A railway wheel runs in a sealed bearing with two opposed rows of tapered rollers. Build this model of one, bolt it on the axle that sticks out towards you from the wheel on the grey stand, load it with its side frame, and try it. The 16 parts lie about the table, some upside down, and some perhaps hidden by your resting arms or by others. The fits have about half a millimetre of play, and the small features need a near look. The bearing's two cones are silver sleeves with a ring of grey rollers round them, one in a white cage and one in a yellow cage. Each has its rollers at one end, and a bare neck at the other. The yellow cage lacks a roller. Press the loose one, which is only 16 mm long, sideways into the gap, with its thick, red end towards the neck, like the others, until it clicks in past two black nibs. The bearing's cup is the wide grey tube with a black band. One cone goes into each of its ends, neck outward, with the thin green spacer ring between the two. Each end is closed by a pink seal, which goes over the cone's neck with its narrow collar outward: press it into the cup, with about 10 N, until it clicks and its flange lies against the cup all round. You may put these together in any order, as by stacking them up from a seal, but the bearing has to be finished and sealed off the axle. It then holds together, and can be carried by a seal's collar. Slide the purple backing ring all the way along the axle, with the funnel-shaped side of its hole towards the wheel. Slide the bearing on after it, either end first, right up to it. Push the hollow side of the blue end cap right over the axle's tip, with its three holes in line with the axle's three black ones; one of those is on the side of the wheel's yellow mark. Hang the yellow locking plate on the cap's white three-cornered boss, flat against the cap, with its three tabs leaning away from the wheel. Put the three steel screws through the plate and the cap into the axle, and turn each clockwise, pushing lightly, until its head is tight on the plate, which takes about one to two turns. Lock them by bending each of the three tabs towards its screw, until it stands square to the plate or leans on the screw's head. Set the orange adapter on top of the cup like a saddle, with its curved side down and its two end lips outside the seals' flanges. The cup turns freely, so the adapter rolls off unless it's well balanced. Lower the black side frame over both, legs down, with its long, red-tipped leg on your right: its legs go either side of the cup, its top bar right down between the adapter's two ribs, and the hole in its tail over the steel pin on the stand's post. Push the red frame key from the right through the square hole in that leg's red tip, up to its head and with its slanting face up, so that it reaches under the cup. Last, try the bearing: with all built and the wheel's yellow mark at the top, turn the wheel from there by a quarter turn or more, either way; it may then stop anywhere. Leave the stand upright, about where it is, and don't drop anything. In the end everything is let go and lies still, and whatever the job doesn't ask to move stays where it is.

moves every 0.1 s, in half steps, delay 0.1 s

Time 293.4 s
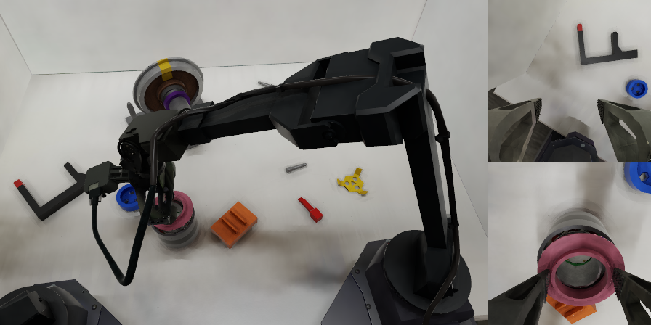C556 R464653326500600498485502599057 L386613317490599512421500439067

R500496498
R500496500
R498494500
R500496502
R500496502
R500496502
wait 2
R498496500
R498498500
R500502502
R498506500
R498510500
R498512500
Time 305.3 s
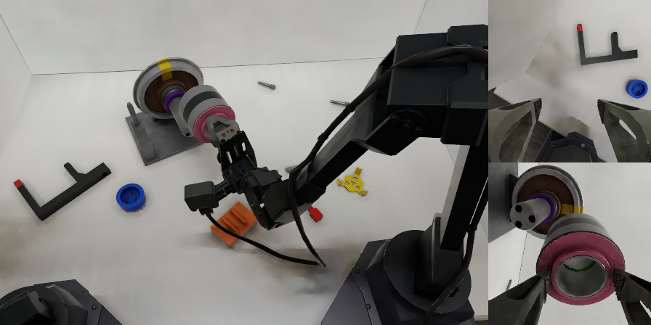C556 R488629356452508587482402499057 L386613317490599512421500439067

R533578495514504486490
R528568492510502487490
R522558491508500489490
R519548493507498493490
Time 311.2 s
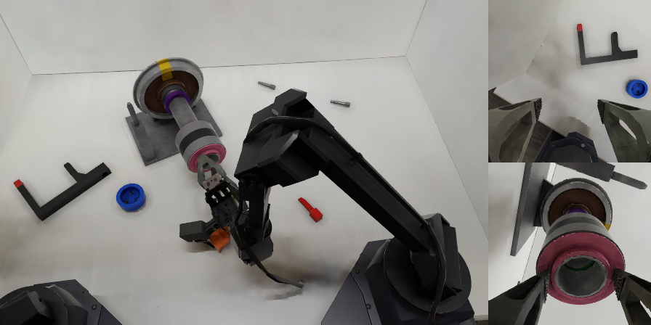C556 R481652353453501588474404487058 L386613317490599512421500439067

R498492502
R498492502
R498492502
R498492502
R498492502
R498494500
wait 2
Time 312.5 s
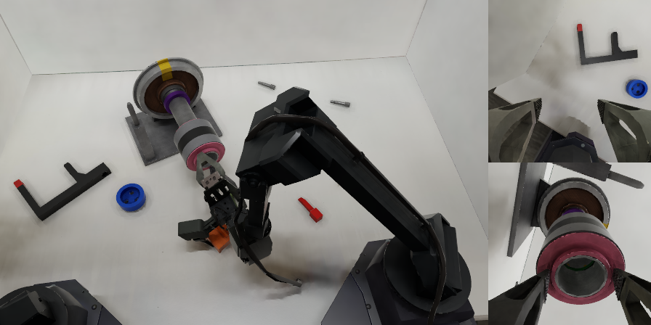C556 R480651354453500588474404487058 L386613317490599512421500439067

R496498516502502500490
R495498509
R497498506
hold
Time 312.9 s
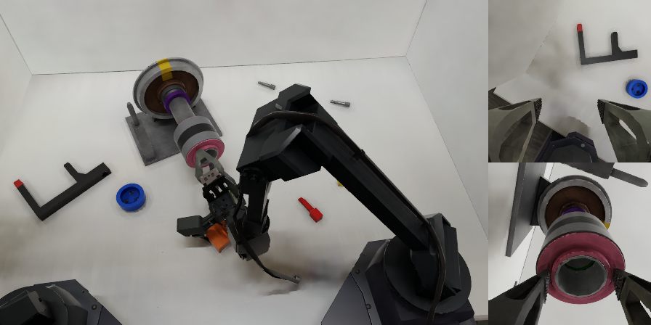C556 R480651356454500589474404487058 L386613317490599512421500439067

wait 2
R497500506
R493498509
R487500520
R484500528
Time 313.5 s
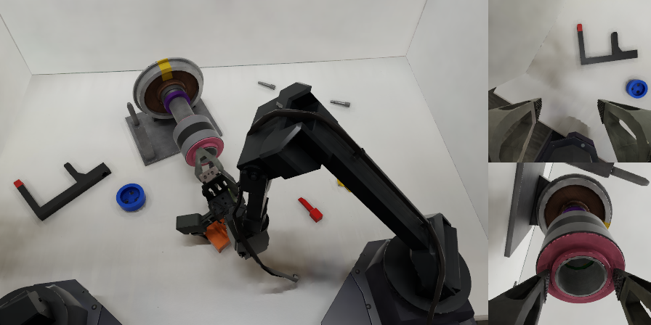C556 R479651357455500589474404487058 L386613317490599512421500439067

R476500535
R475500545
R473498546
R472498548
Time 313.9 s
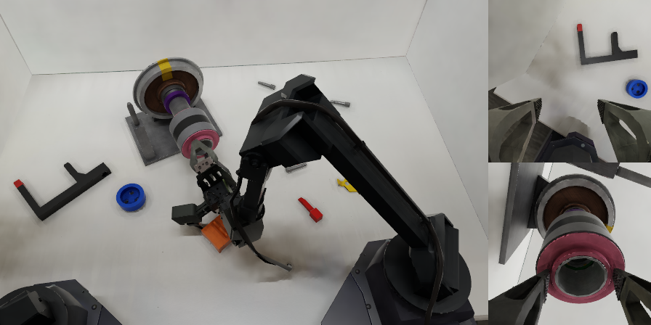C556 R476651364454500589474404487058 L386613317490599512421500439067

R474500549
R475500545
R483498534
R484500528
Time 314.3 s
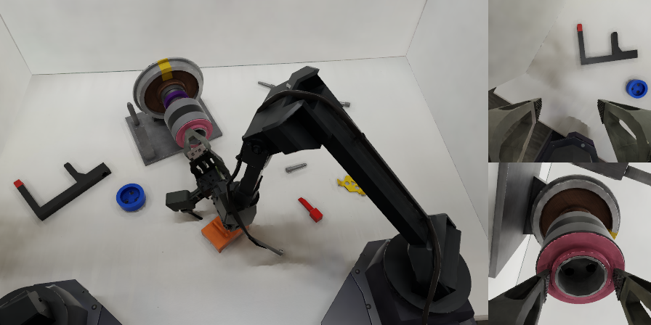C556 R472651370454500589474404487058 L386613317490599512421500439067

R486498528
R486498528
R486498524
R488496526
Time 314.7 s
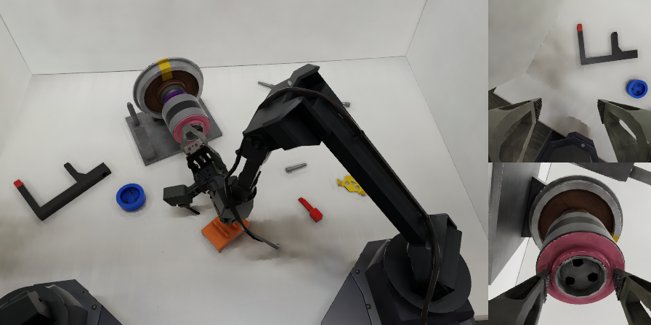C556 R471651373454500589474404487058 L386613317490599512421500439067

R488498525
R488498525
R491498519
R494498515
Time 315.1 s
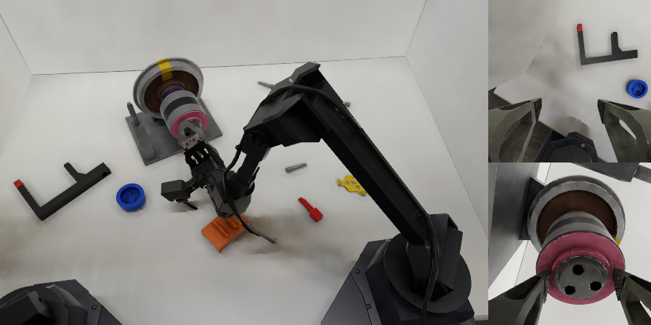C556 R469651376454500589474404487058 L386613317490599512421500439067

R494496515
R494498511
R495498509
R497498508
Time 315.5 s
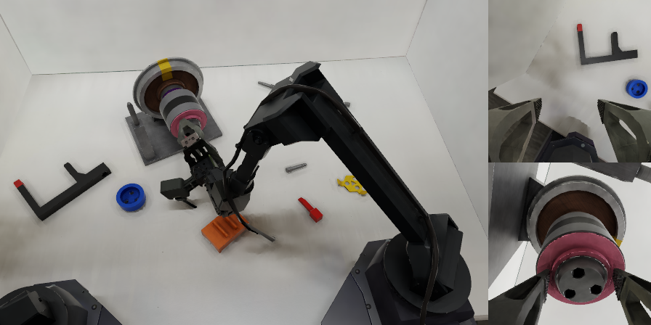C556 R469651377454500589474404487058 L386613317490599512421500439067

R497498508
R497498508
R497498508
R497498508
R497498506
R497498506
R497498506
R497498506
R497498506
R497498506
R497498506
R497498506502500502514
R497498506502500502511
R499498506502500502509
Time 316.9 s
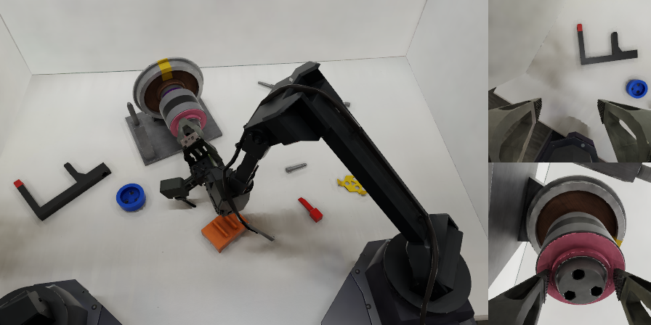C556 R468650378454498589475404486067 L386613317490599512421500439067

R500506498
R500508498
R500506498
R500508498
R509508483
R513506468
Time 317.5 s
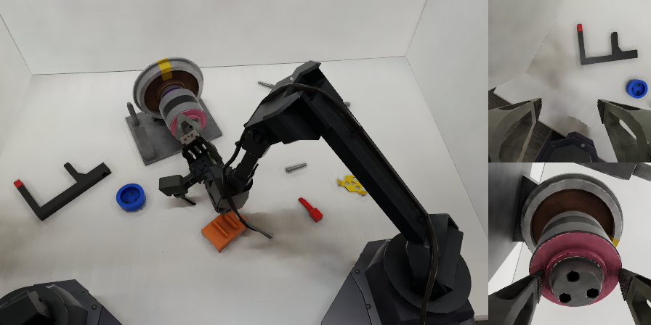C556 R468650378454498589475404485068 L386613317490599512421500439067

R520508463
R516508462
R514508464
R515506470
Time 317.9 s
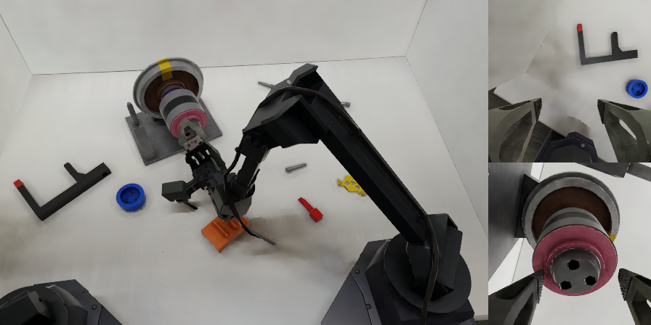C556 R470650374454497589476404484068 L386613317490599512421500439067

R514506472
R512504472
R512502474
R512502474
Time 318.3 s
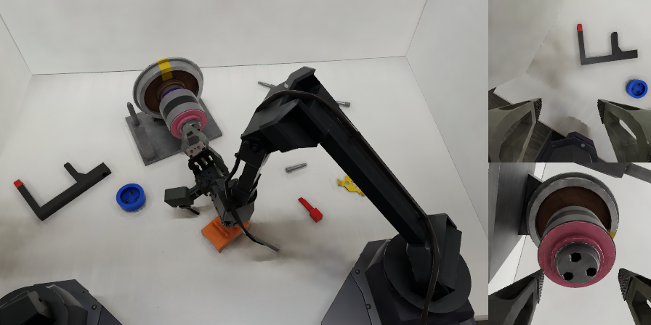C556 R472651371455497589475404485068 L386613317490599512421500439067

R512502475
R509502481
R506502485
R506502489
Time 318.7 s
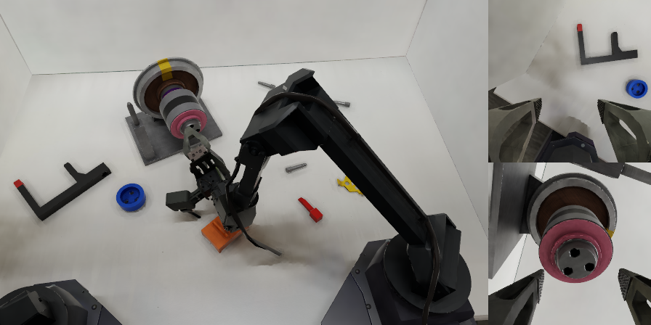C556 R473650369455497589475404484068 L386613317490599512421500439067

R506502489
R506502487
R504502488
R503502490
R503500494
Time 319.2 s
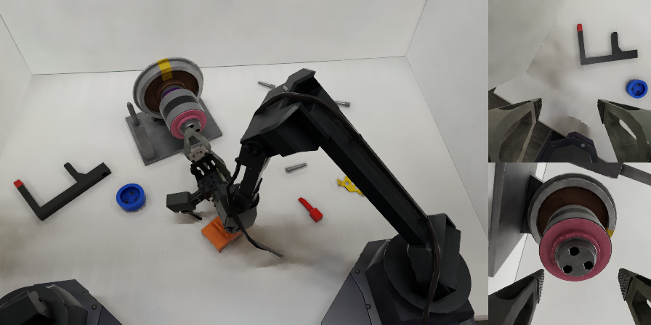C556 R473650368454498589475404485068 L386613317490599512421500439067

R503502496
hold
hold
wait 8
L505506509500496498460
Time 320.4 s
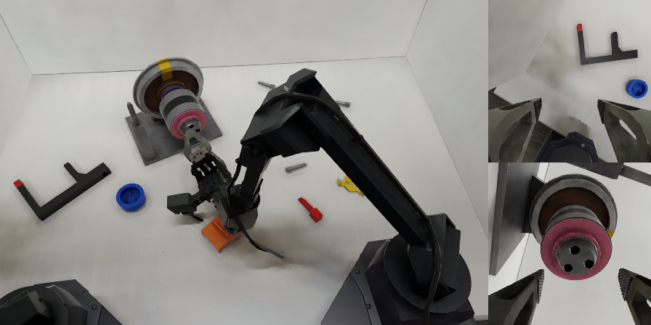C556 R473651368454499589475404486068 L386613317490599512421500439067

L508512515500490498460
L518528531501482494471
L530540545501476492489
L539552548500472490500
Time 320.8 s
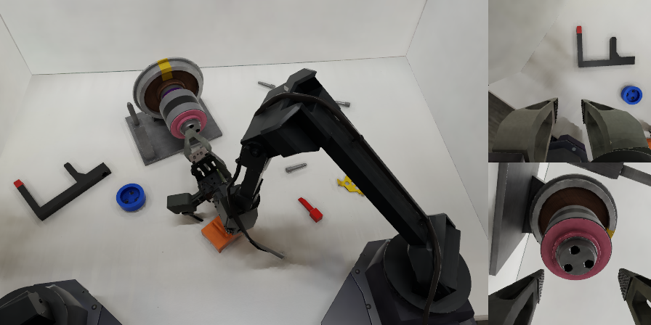C556 R473651368454499589475404486068 L388616321491599512427502431026

L547558548498472488500
L539550536497478491500
L542550531495476491500
L548552532495472491500
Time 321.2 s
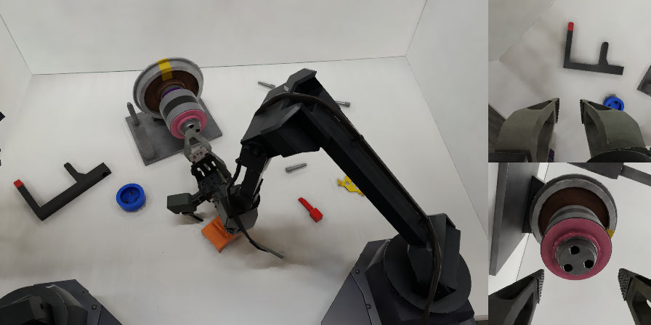C556 R473650368454499589475404486068 L395624330495599511443506418024

L547548525495478493500
L549550524495478493500
L553554522495474493500
L550550518495476495500
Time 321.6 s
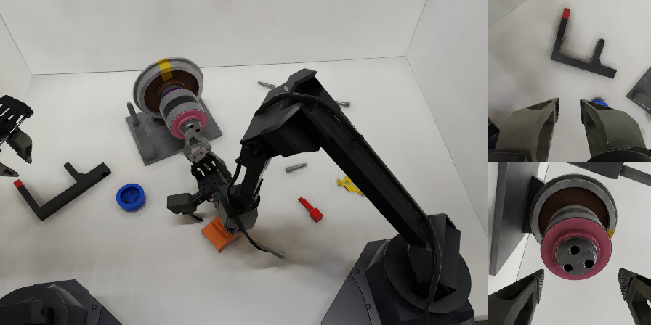C556 R473650368454499589475404486068 L402631335497600509457507410024

L555552512495476495500
L559556511495474495500
L556550506495478495500
L556550504494478497500
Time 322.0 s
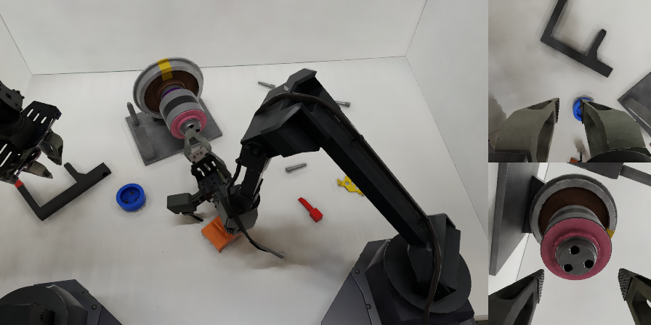C556 R473650368454499589475404486068 L411640339499600507474507404024

L561554499492474497500
L557552497492476497500
L558552493492476499500
L558550489492476499500
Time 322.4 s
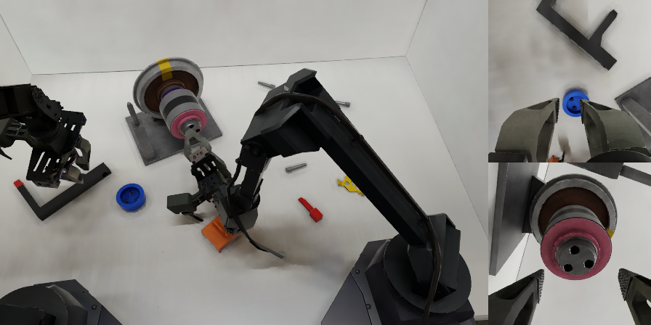C556 R473650368454499589475404486068 L421648341500600505491505401024

L555548486492478499500
L537532485494488499500
L527528484496488499500
L527526482496488501500
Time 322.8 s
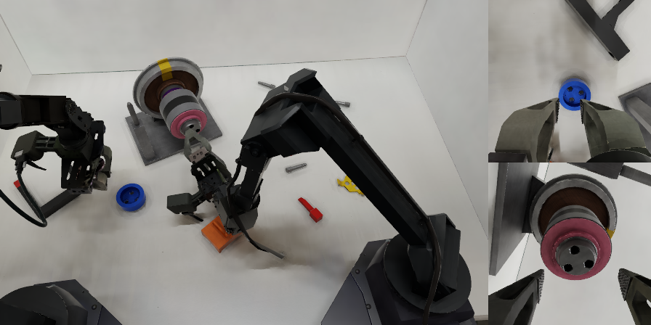C556 R473650368454499589475404486068 L429654341500600503504503400024

L527526480494490501500
L525522482494492501500
L517520482496494501500
L513518484496494501500
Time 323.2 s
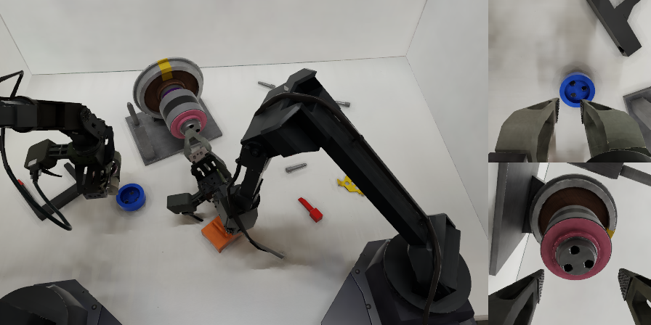C556 R473650368454499589475404486068 L434658340500600501511501401024

L508512485
L509512483
L509512483496498501500
L511514483496496501500
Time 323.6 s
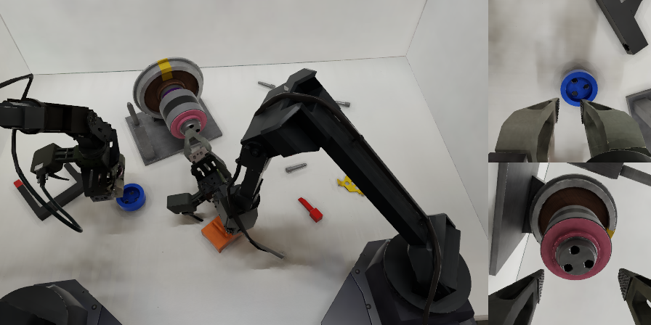C556 R473650368454499589475404486068 L436660340500600501515501401024

L511512481496496501500
L507508483
L502506484
L500506486
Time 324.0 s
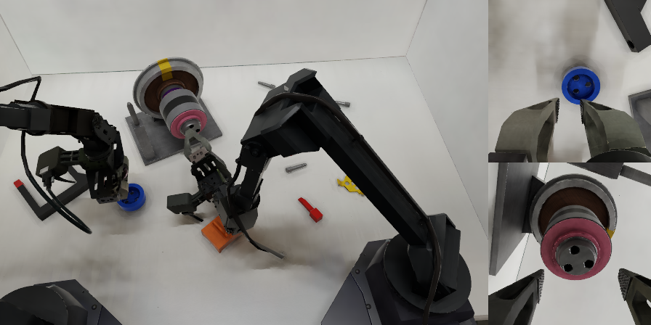C556 R473650368454499589475404486068 L437661340500600501517501401024

L500506486
L498504484
L500502490
L501500494
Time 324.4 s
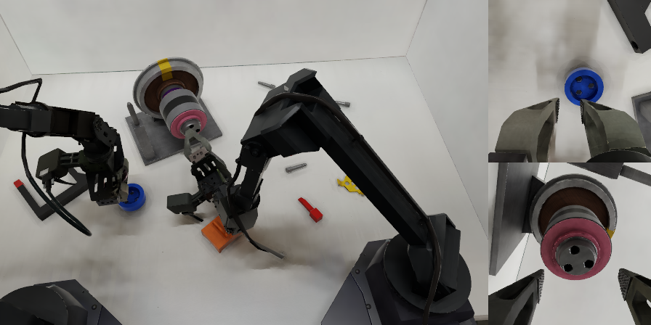C556 R473650368454499589475404486068 L437661338499600500516500401024

hold
hold
hold
hold
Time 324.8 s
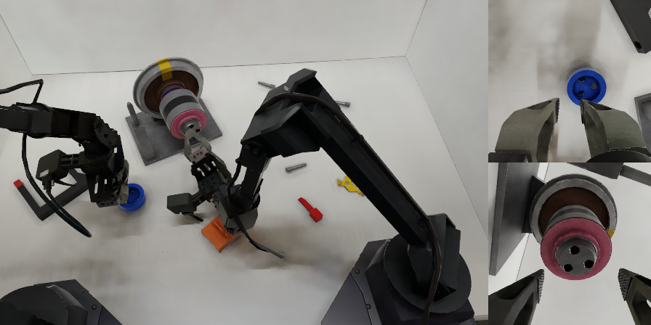C556 R473650368454499589475404486068 L437661338499600499516499401024

hold
L498506502
L500512502
L498526502
L498540500
L498530500
L498528500
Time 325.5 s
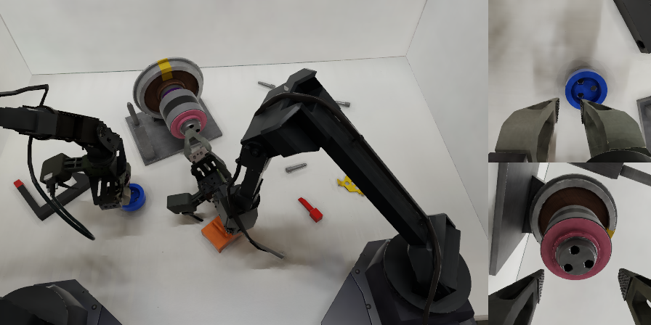C556 R473650368454499589475404486068 L437665338499600500516500401024

L496528499500498498500
L498528498
L498520500
L496518499
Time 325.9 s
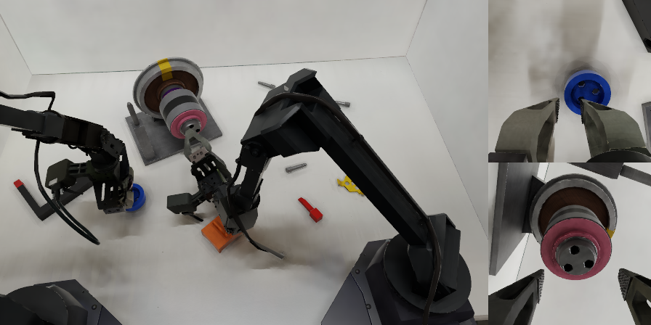C556 R473650368454499589475404486068 L437669338500600500517500401024

L496518499
L496520497
L496520497
L496514497
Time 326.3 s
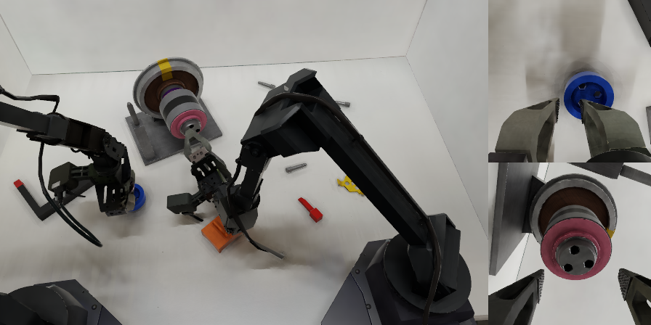C556 R473650368454499589475404486068 L437672338500600500517500401024

L496512497
L496510499
L496510497
L496506497
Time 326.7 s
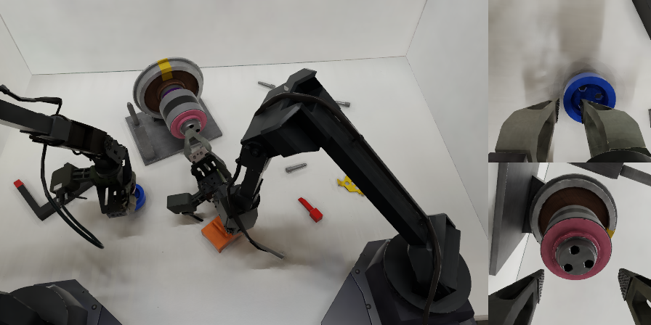C556 R473650368454499589475404486068 L438673338500600500517500401024

L494504497
L494504497
L494504497
L496504497
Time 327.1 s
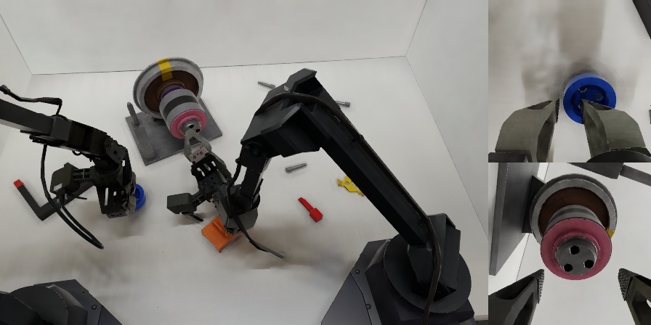C556 R473650368454499589475404486068 L437674338500600500517500401024

hold
hold
hold
L500500500500500500476
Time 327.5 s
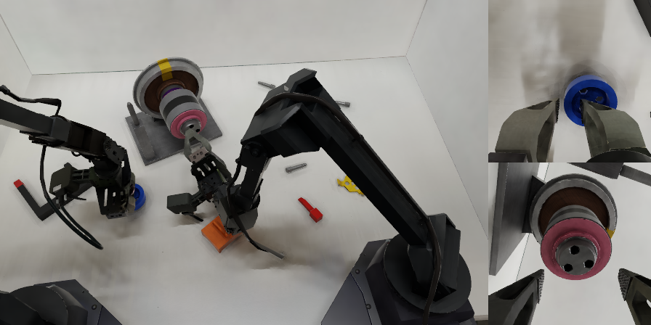C556 R473650368454499589475404486068 L437674338500600500517500401024

L500500500500500500476
L502500500500500500489
L500500500500500500491
L500500500500500500491
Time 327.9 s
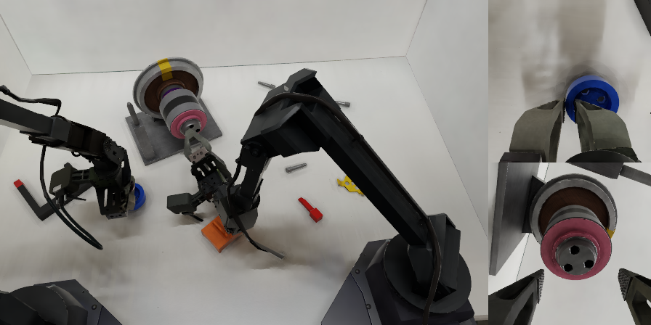C556 R473650368454499589475404486068 L437674338500600500517500401010

L500500500500500500491
L502482500
L500464502
L500448502
L501444506
L501460506
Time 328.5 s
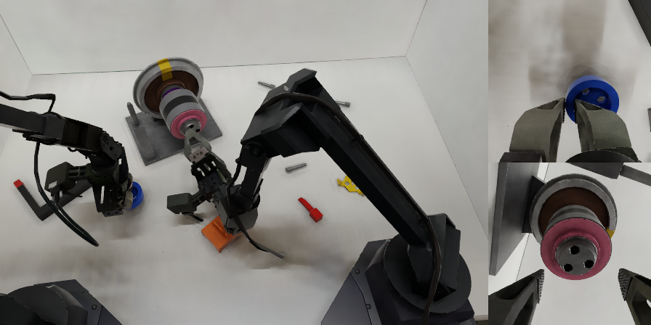C556 R473650368454499589475404486068 L437669337500600498517498401010

L501478508
L500488510
L500490510
L503490509
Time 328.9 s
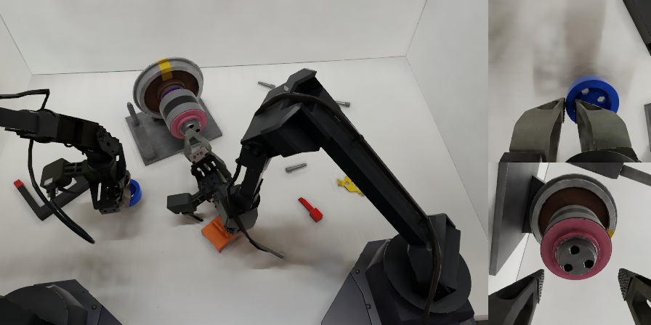C556 R473650368454499589475404486068 L437667337500600498517498401010

L500490510
L500492510
L503494509
L501496506
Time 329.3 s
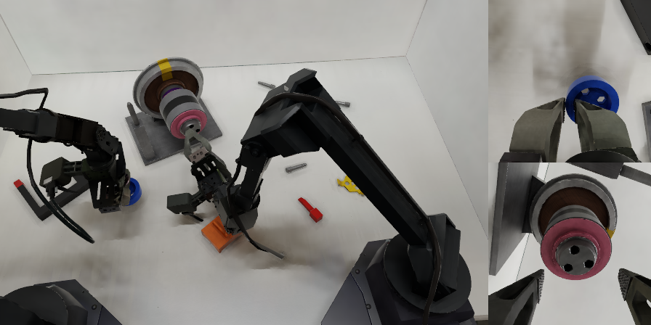C556 R473650368454499589475404486068 L437666337500600499517499401010

L501496504
hold
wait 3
R514502504496502497500 L503502492496500497491
R527502508495502495500 L508502485492498497491
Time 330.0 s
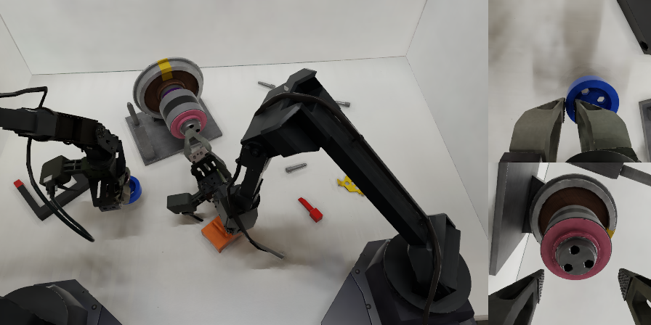C556 R473651368454499589475404486068 L437665338500600499517499401010

R554494516491506491500 L516502472483496491491
R575490524490510488500 L522504461477496488491
R573488525492512489500 L522504465479496489491
R574482519496512487500 L522506461478494487491
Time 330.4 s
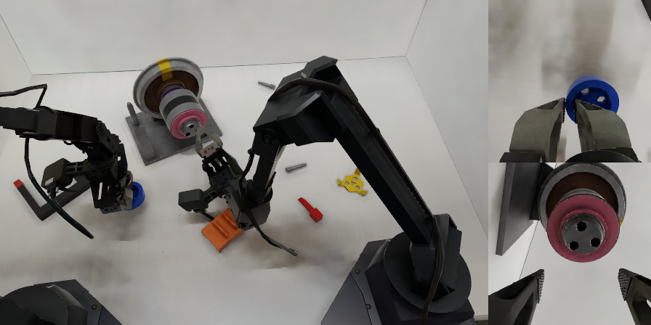C556 R481649369457505590470405491068 L440665333505599491518490402010

R575472515500512484500 L526504460476494484491
R578466516503514482500 L531502458474494482491
R560478515502512488500 L523502469482494487491
R558472507502510488500 L527498468480494485491
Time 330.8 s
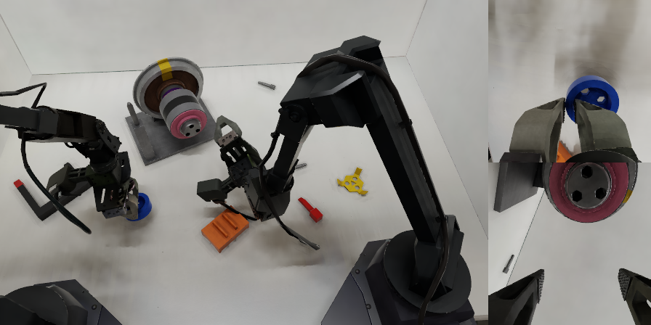C556 R494643372464508593461408493068 L445664327515596478518476405010

R563462499502510484500 L536494465477494478491
R561460497502508484500 L536494465477494478491
R546460479500498488500 L544488464476494474491
R530460460495486491500 L554480462472494469491
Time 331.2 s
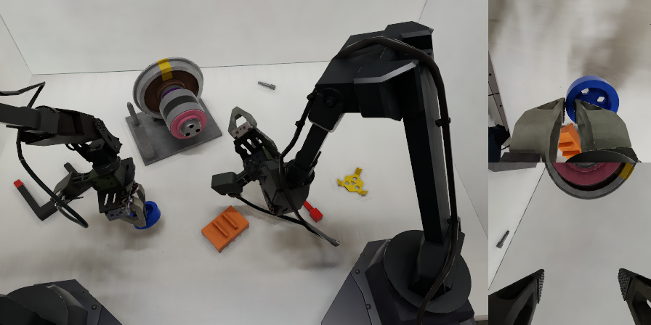C556 R501636371466509594455411492068 L450662322526592469516464408010

R508460447494472499500 L562472463471492463491
R495468443493464507500 L566466468472490459491
R487480450492462515500 L564460475476490458491
R490488462489462519500 L563458483478490458491
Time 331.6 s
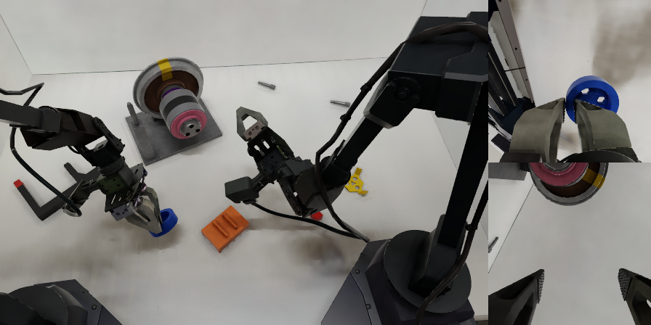C556 R501628361448509585461409486068 L462656317548576457508447415010

R493494469487464520500 L560454489480490457491
R497498469487466522500 L559450495482490457491
R496500461485466522500 L554446502485488455491
R496502457481466519500 L554444506487488455491
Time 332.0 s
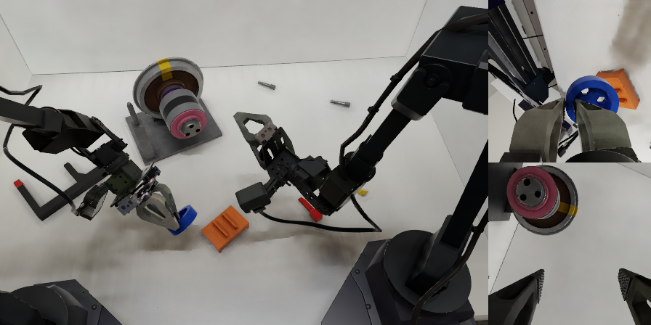C556 R499625356431507572477404487068 L471648316566560454497441420010

R499502451479466519500 L549442513489486454491
R502504450477466519500 L546440517491486454491
R504504448475468518500 L539438524493484454491
R504506444473468516500 L534438527495484455491
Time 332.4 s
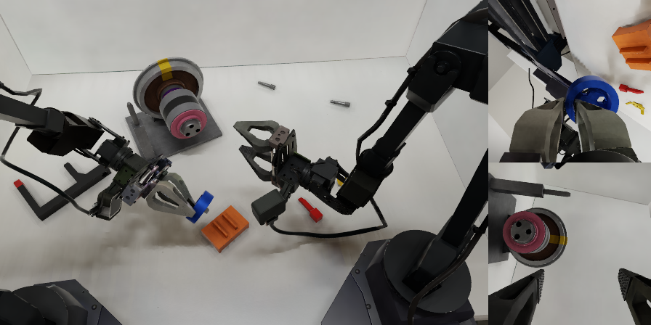C556 R498624347417503555493400495068 L480638318582538456486440421010

R506508462480480509500 L520460517494488471491
R509508467481482507500 L515464519496488473491
R508508463479482507500 L515462521498488473491
R511506465478484509500 L513462522498488473491
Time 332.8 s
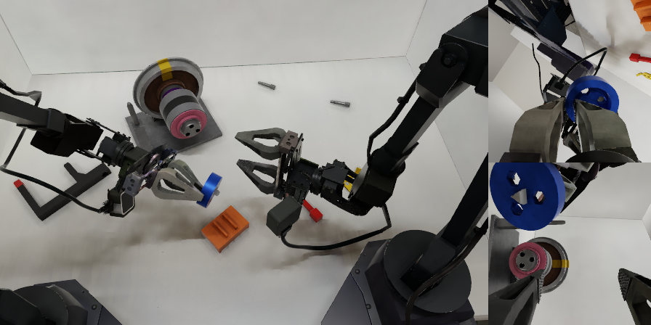C556 R498622339409502542501400506068 L484629322590521462479444420010

R510508477485490504500 L508476515497492481491
R509510481485492504500 L506480513496492483491
R509510481486492502500 L504480515498492484491
R509510479486492502500 L504480515498492486491
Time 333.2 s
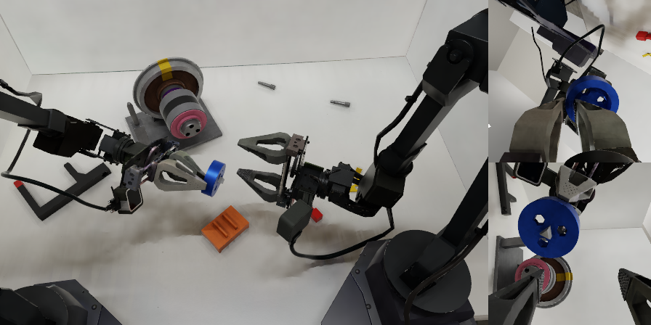C556 R498622335406500534505401513068 L485624324593511466476447419010

R509510483486494502500 L502484512498492488491
R508510487486494502500 L502486512498494488491
R507512491488496500500 L502490510498494490491
R510512489488496500500 L502490510498494490491
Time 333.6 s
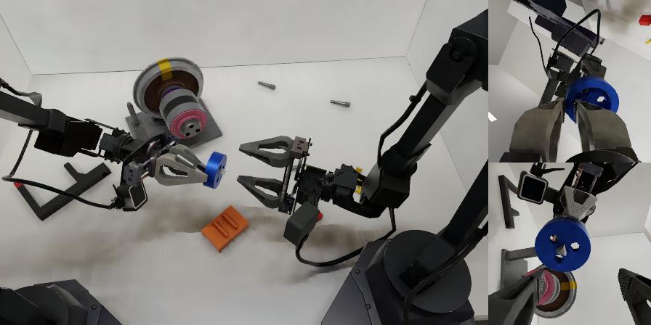C556 R499621332404499529507402519068 L486622326595505468475450417010

R510512487488496500500 L501488508498494490491
R508512489488498500500 L501490508495496491491
R507510495490500498500 L499496506495496495491
R506514499492500497500 L499500504496496497491
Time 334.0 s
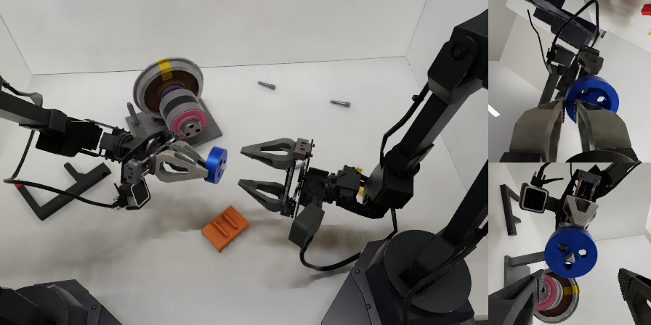C556 R499621330403498526508403522068 L486620327595501470474451417010

R506514501492502497500
R506514503492502497500
R506514503492502497500
R504514503494502497500
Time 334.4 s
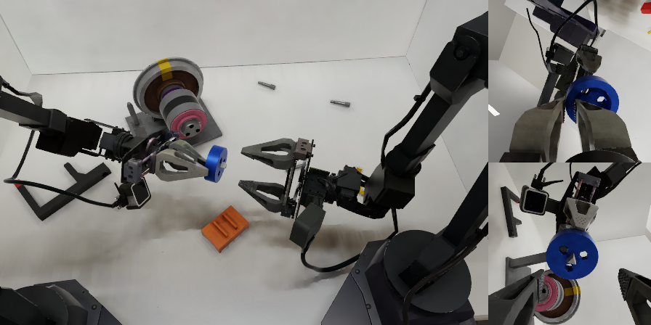C556 R499621329403499526507403523068 L486620327596501470475451416010

R504510501
R502506500
hold
hold
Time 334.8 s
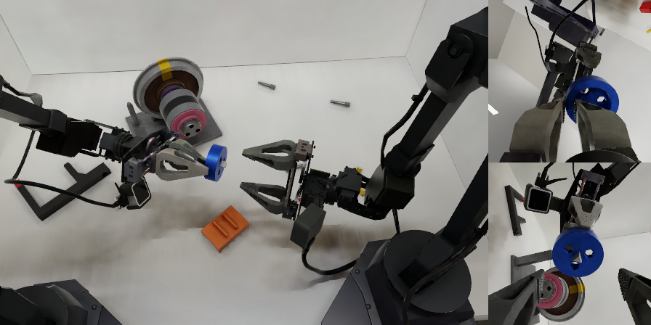C556 R500622330404500526507403525068 L486620328596500471475451417010

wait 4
R491502503
R483504506502502502500
R477502503
R477498503
R479496505
